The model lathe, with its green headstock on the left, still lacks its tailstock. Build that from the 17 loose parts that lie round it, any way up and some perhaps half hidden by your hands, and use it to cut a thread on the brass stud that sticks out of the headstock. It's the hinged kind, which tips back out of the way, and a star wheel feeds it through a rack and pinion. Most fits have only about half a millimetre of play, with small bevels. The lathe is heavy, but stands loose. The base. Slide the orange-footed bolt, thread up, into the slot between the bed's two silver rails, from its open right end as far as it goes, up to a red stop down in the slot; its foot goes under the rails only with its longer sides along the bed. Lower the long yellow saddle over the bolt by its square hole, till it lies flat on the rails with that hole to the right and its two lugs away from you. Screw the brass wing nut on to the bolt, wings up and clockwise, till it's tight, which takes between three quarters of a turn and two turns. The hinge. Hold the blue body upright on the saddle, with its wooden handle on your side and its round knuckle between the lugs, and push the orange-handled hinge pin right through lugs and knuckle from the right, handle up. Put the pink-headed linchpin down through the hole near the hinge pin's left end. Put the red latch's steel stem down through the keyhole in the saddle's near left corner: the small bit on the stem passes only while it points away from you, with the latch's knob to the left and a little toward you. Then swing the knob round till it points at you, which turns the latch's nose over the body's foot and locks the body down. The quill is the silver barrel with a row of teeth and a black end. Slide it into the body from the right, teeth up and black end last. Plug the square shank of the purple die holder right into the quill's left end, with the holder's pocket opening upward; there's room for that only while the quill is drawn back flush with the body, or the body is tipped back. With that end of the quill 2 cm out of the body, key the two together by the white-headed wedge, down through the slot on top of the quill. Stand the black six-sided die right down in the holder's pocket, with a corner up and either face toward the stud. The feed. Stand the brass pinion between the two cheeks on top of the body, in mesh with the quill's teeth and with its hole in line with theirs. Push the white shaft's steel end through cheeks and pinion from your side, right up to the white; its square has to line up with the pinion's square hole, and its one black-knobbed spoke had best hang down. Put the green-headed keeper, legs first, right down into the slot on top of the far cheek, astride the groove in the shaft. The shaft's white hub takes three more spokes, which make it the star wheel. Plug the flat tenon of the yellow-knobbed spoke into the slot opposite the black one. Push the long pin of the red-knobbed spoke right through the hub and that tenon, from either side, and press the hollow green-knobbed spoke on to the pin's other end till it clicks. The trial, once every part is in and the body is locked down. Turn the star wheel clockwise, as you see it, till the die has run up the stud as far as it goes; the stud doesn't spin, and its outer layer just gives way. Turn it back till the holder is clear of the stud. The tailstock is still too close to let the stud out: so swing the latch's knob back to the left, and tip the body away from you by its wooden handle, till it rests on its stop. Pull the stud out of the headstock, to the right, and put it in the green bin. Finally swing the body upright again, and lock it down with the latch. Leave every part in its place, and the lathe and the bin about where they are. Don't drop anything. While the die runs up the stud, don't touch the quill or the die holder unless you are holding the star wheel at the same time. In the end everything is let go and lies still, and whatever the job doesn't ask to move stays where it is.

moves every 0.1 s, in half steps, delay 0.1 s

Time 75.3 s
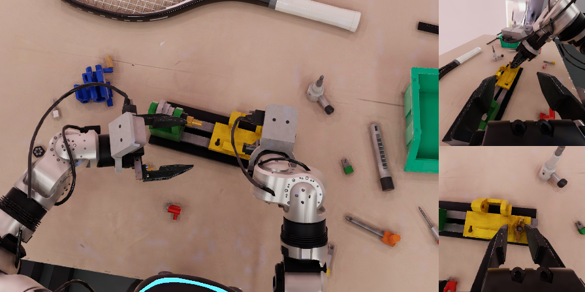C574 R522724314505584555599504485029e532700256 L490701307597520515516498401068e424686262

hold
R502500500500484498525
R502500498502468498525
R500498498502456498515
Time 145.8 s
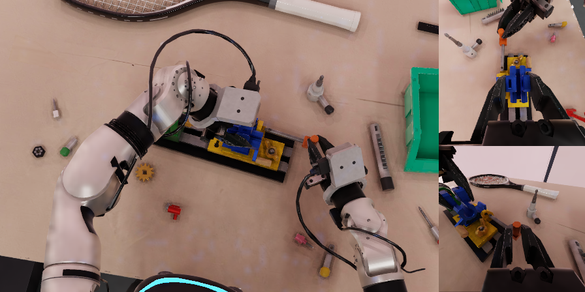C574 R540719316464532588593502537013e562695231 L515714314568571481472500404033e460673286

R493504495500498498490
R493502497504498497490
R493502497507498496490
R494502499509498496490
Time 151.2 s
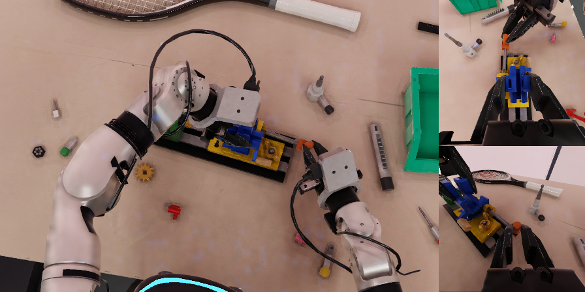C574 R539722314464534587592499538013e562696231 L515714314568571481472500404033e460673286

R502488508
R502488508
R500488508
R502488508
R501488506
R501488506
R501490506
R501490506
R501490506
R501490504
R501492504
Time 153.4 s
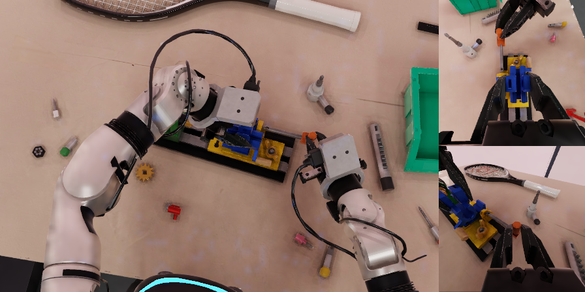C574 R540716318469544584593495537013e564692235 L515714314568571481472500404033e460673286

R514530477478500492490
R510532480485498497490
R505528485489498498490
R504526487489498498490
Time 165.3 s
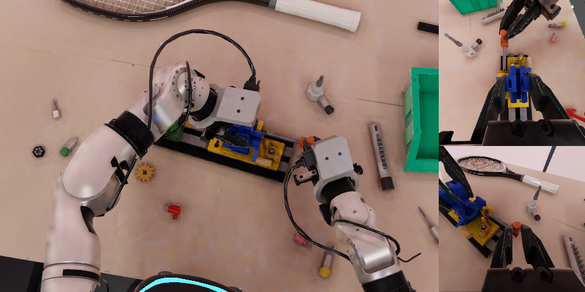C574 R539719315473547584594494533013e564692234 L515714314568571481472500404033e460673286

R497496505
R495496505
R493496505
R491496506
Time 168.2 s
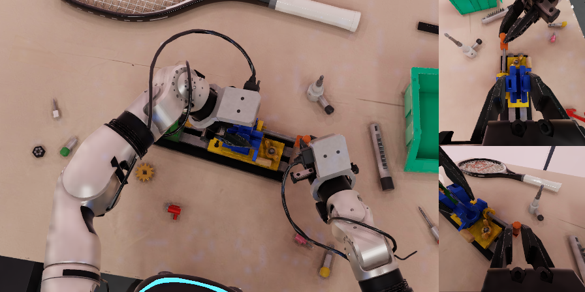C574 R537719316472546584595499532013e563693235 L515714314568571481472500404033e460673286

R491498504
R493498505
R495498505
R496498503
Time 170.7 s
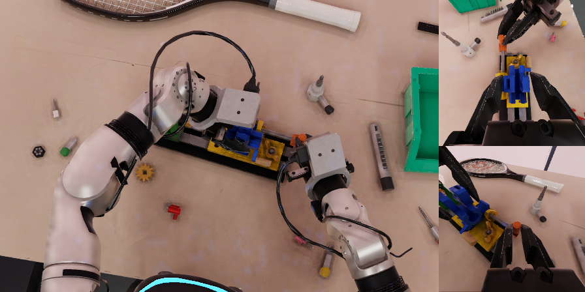C574 R535719316473546584595498532013e563694236 L515714314568571481473500404045e459673286

L473462509
L469452508
L476464505
L494480499
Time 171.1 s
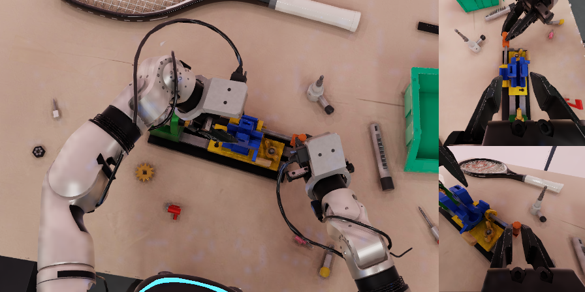C574 R535719316473546584595498532013e563694236 L509708317567572482473501404045e457671286

L505492495
L504492499
L504492499
L504492499
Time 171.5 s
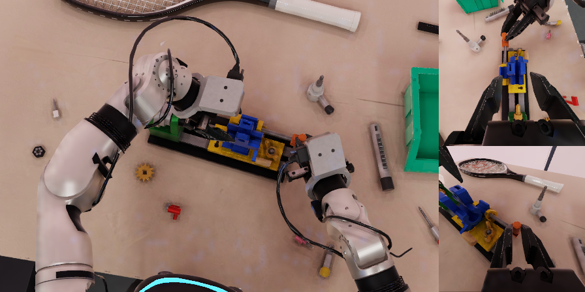C574 R535719316473546584595498532013e563694236 L509708316567572481472500404045e456670286

L504496499
hold
hold
hold
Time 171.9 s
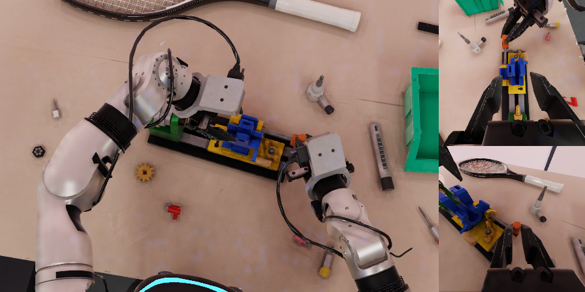C574 R535719316473547584595498532013e562694236 L509707316568571481472500404045e456670286

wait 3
R494498501500500498490
R489498504
R485498505497500496490
R481500506
R481500506
R481500506498500498490
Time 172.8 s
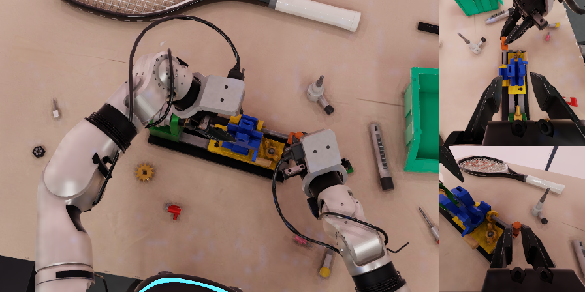C574 R533719317473548584595496532013e562694238 L509707316568571481472500404045e456670286

R480500504
R476502505
R470502504
R500500500500500500490
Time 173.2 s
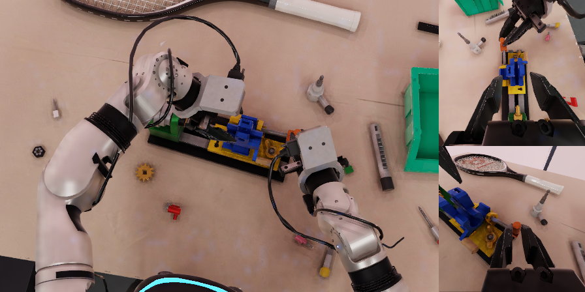C574 R533719318477549584595494530014e561694239 L509707316568571481472500404045e456670286

R500500500500500500490
hold
hold
R496500499
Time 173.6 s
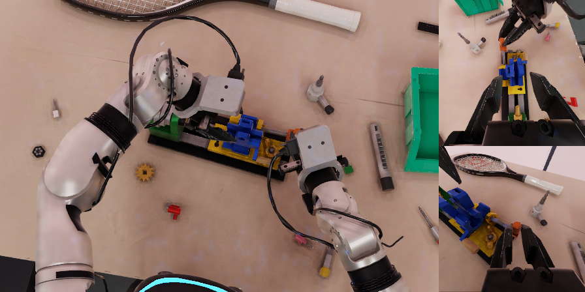C574 R533719318477549584595493530014e561694240 L509707316568571481472500404045e456670286

R496500499
hold
hold
hold
R497502496501504506490
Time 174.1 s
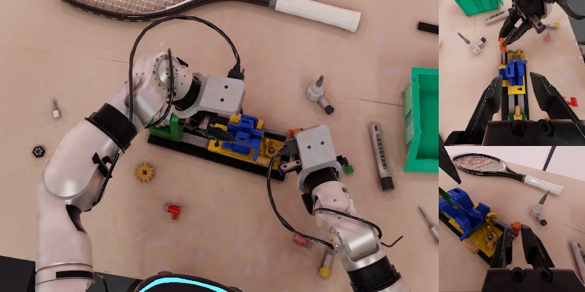C574 R533719318477549584595493530014e561694239 L509707316568571481472500404045e456670286

R498504492502510510490
R496504493502508510490
R497502496
hold
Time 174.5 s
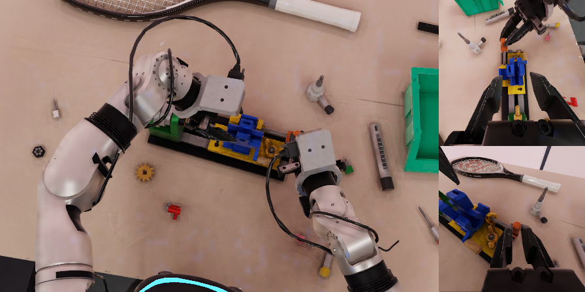C574 R533719318479547586597496525014e560695238 L509707316568571481472500404045e456670286

hold
hold
hold
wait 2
R494500499
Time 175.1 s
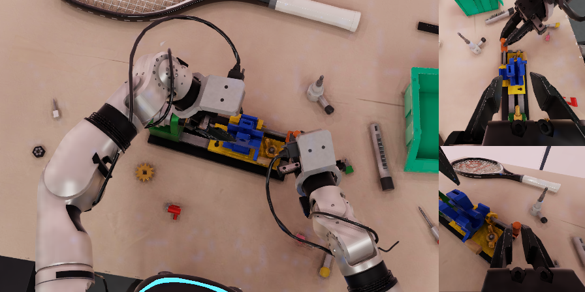C574 R533719318479547586597497525014e560695238 L509707316568571481472500404045e456670286

R492500500
R486500501500498502490
R482498502
R480498502
R478498502
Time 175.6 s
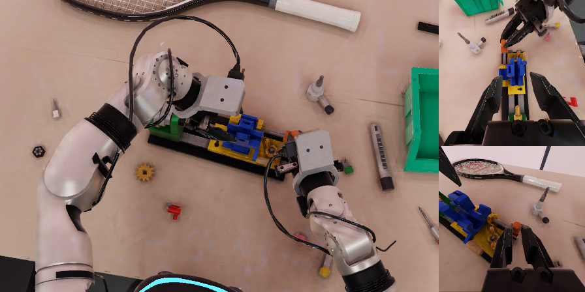C574 R532719318479547586597498525014e560696238 L509707316568571481472500404045e456670286

R476498505
R476498505
R476498503
R476498503
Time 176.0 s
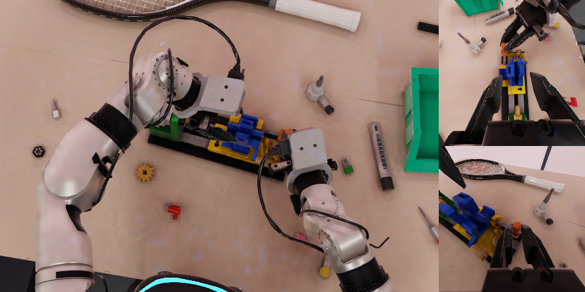C574 R530719319479547586597498524014e558697240 L509707316568571481472500404045e456670286

R475498505
R473498506
R473498506
R468498504500494500490
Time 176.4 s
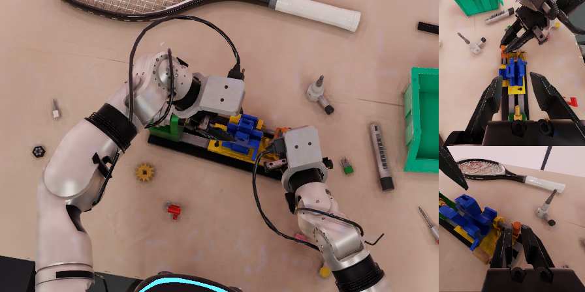C574 R528719319481547586597497523014e557697241 L509707316568571481472500404045e456670286

R500500500500500500490
R500500500
hold
hold
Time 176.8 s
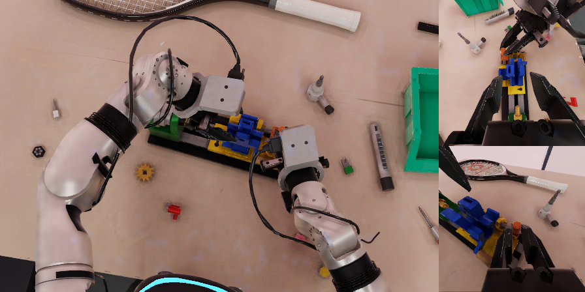C574 R527719320480547586597499523014e557698241 L509707316568571481472500404045e456670286

hold
hold
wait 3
R494500501
R490498500
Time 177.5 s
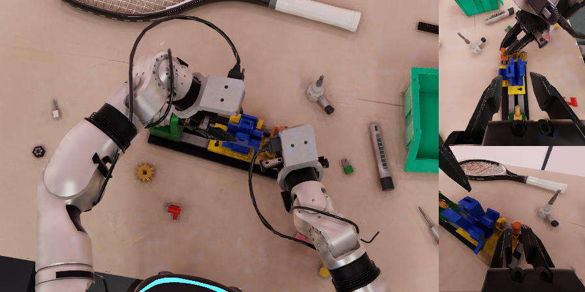C574 R527719320480547586597498523014e556698241 L509707316568571481472500404045e456670286

R486498503
R482498504500496502490
R478498504
R476498505
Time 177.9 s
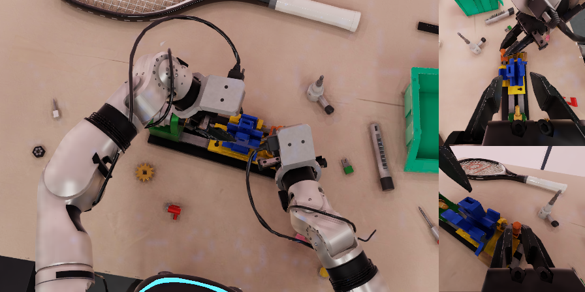C574 R526719320481548586597497523014e556698242 L509707316568571481472500404045e456670286

R476498505
R476498505
R480498502
R480498502
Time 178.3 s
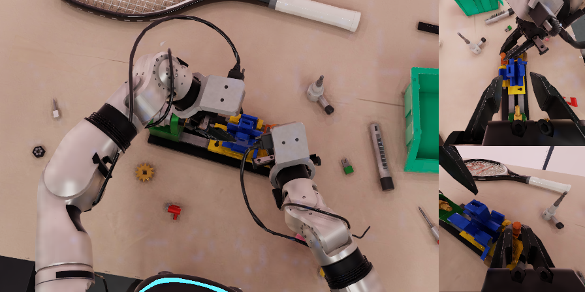C574 R523719321481547586597498523014e554698243 L509707316568571481472500404045e456670286

R482496502503494504490
R480496502501494504490
R482496502501494504490
R484496501501494504490
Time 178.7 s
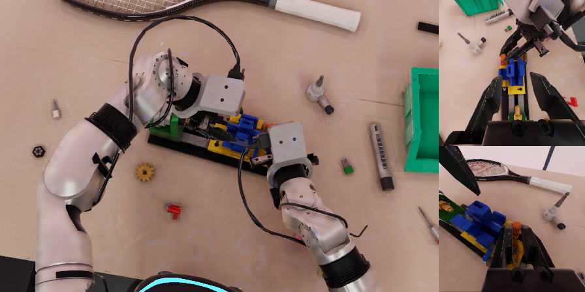C574 R523719321481547586597498523014e554698244 L509707316568571481472500404045e456670286

R486496501
R486496501
R484496499
R484496499
R488496500
R488496500
R488496500
R488496500
R488496500
R488496500
R488496500
R494498499500498500490
R500500500
R498500500500500498514
R496500501500498500508
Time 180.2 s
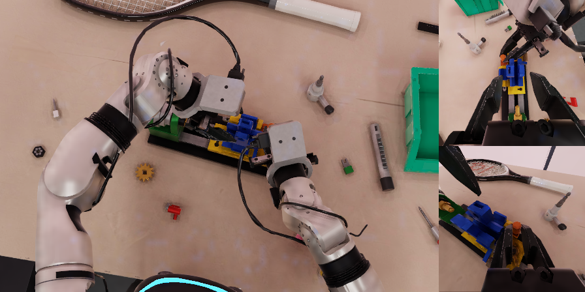C574 R523719321480547586597498523014e554698244 L509707316568571481472500404045e456670286

R496500499500498500506
R491500498
R491500498
R491500498
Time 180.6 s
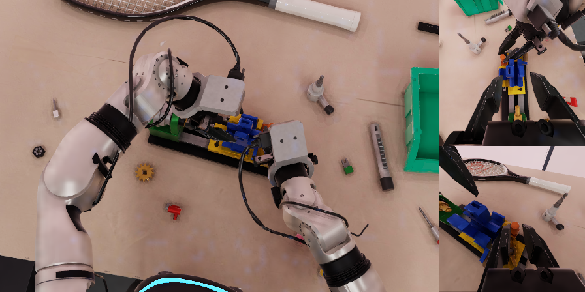C574 R524719321481547586597497523020e555698243 L509707316568571481472500404045e456670286

R496494489
R496488480
R499476464
R504474450
R516480436489490496506
R529488429482482489506
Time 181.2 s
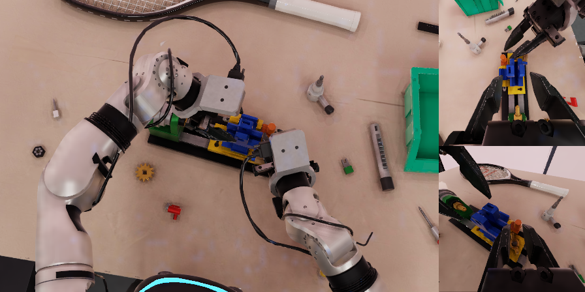C574 R523715315478546586597498526021e557697240 L509707316568571481472500404045e456670286

R540498425476474484500
R539508421474470485500
R539512421474470485500
R540514423474470485500
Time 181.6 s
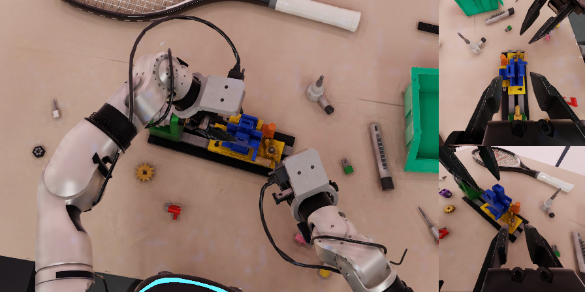C574 R528713303468558575590494542025e566689234 L509707316568571481472500404045e456670286

R542516424474470485500
R542518426476470482500
R545520430478470482500
R545520432480470482500
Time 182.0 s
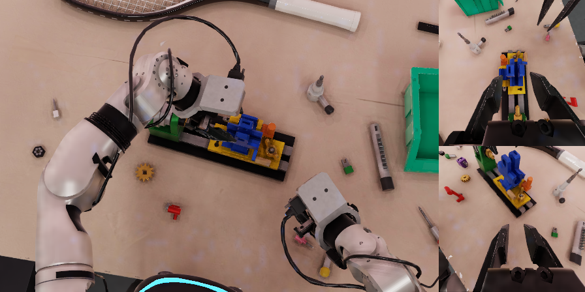C574 R533715289459571557579496561025e572678226 L509707316568571481472500404045e456670286

R545522438482474483500
R540520447485478485500
R534516458487482486500
R532512477493492487500
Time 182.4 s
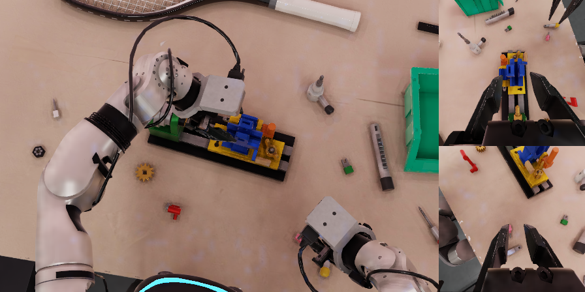C574 R538719277455580539565499576025e573668220 L509707316568571481472500404045e456670286

R531512482494494489500
R529516482494496489500
R531516482494496489500
R529516484494498489500
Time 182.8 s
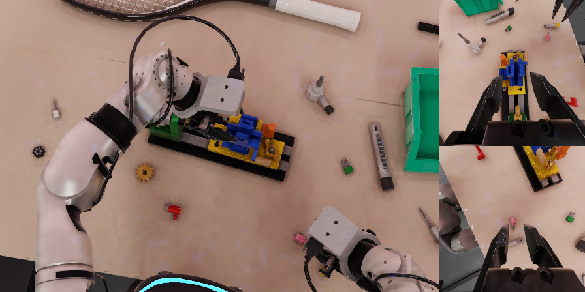C574 R539720274454582535560499580025e573666219 L509707316568571481472500404045e456670286

R529516484494498491500
R530516486494500491500
R529516484492500489500
R528514486494500489500
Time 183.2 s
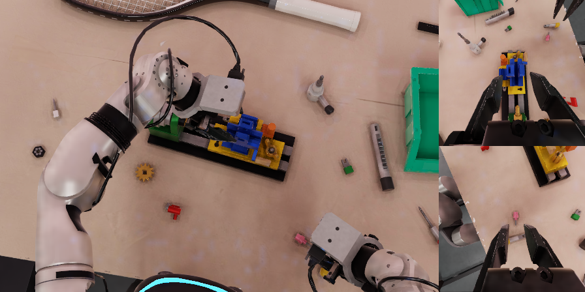C574 R541721271454583531556500583025e573664218 L509707316568571481472500404045e456670286

R524514489494502491500
R523510493496504493500
R522510496496506493500
R522508498497506495500e499504496
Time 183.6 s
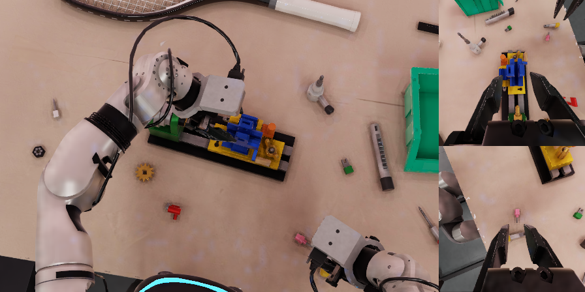C574 R541722270455584529555500584025e573664218 L509707316568571481472500404045e456670286

R522508498496506493500
R522508500496506493500
R516506501499504494500
R510504500
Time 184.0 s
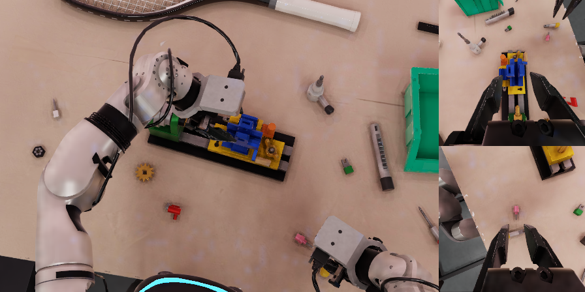C574 R543722270457586529556500583025e573664218 L509707316568571481472500404045e456670286

R504502497
hold
hold
hold
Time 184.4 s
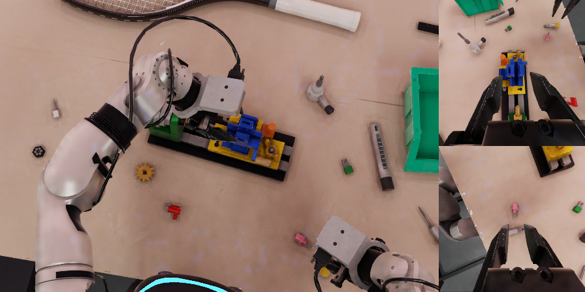C574 R544723270458586529556500583025e573665218 L509707316568571481472500404045e456670286

hold
R495516503
R487532509
R491532506
R496534499495502497500
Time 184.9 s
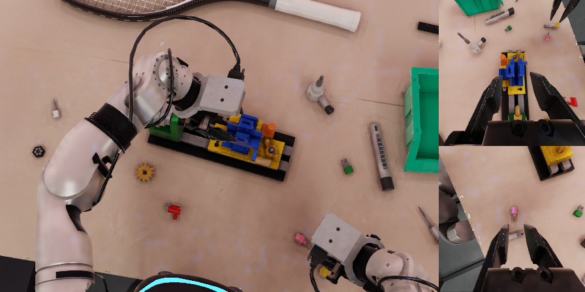C574 R542726272457585530556499583025e573669219 L509707316568571481472500404045e456670286

R494530499
R489530504
R494524501
R496520503498498498500
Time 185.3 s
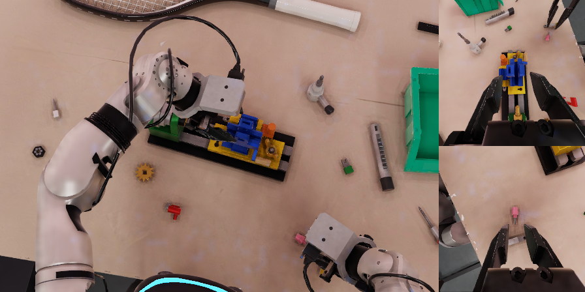C574 R541730272458586529557500582025e573673220 L509707316568571481472500404045e456670286

R495516503
R495516503
R494516501
R493516504
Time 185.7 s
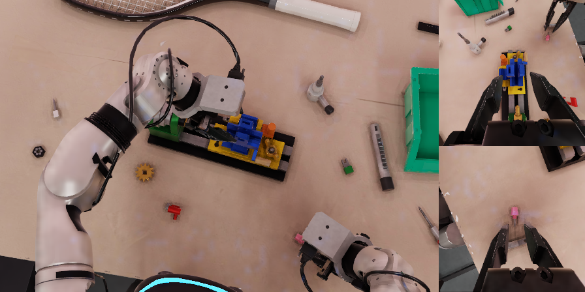C574 R541733273459586529557500582025e572676221 L509707316568571481472500404045e456670286

R491514504
R494510501
R498506500
R498502500500500498475
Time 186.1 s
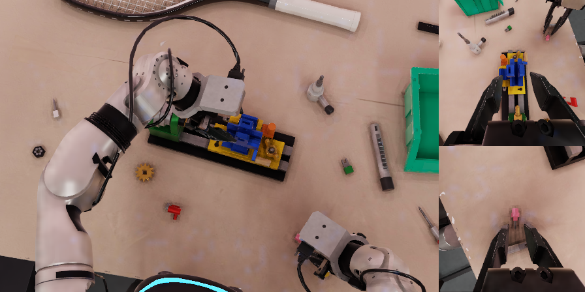C574 R540734273458586528556500583025e572677222 L509707316568571481472500404045e456670286

R498502498500500498475
R495502497498500500487
R493502495
R493502497
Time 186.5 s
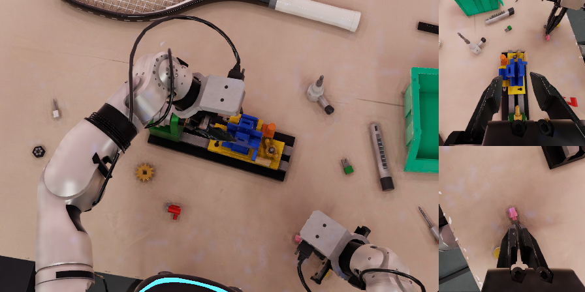C574 R541734273460587529557499582004e572677222 L509707316568571481472500404045e456670286

R493502497
R495502497
R497502496
hold
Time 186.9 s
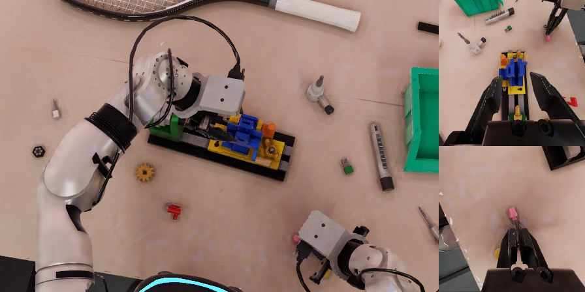C574 R540734273459587529557499582004e572677222 L509707316568571481472500404045e455670286

hold
R500490498 L487482478499498484484
R502478498 L477464456496494470484
R502478500 L485466456494496473490
R505460507 L497464445494500469500
